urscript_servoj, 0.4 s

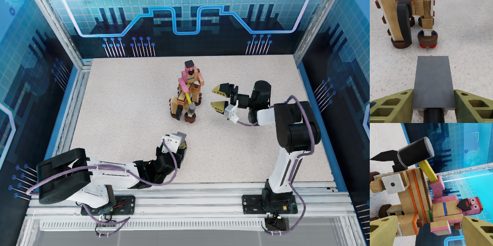R joints 5 111 49 55 -73 -85, 387 -110 163, 19 98 -2, 22 -2 98, 65. L joints -70 81 23 22 -41 -26, 216 43 89, 83 -34 -44, -37 -93 2, 38. Camera -165 -2 933, 49 1 -87, -1 -100 -2
servoj([0.0794, 1.9336, 0.8484, 0.9677, -1.2801, -1.4853]) # right
rq_move(78) # right
servoj([-1.2251, 1.4050, 0.3979, 0.3917, -0.7190, -0.4496]) # left
rq_move(151) # left

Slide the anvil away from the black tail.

rq_move(79) # right
servoj([-1.2288, 1.4010, 0.3799, 0.4005, -0.7505, -0.4595]) # left
rq_move(195) # left
